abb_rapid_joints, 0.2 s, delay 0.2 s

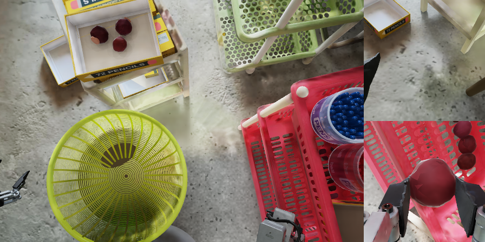R joints -81 -53 14 139 151 -1 51, 271 -467 451, 17 -54 -83, -24 -84 49, 35. L joints 101 -45 -55 -127 -49 34 7, 409 307 407, 76 -27 -59, -30 -95 5, 92. Camera 441 -205 1160, 14 3 -99, 1 -100 -3
T_ROB_R: MoveAbsJ [-80.6,-52.9,13.8,138.8,150.5,-1.2,50.9], vmax, fine, tool0;
T_ROB_R: g_MoveTo 35.1;
T_ROB_L: MoveAbsJ [101.2,-44.5,-54.7,-127.2,-48.9,34.5,6.7], vmax, fine, tool0;
T_ROB_L: g_MoveTo 92.2;

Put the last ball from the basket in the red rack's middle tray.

T_ROB_R: MoveAbsJ [-99.7,-61.8,8.4,126.6,151.3,2.0,39.0], vmax, fine, tool0;
T_ROB_R: g_MoveTo 31.8;
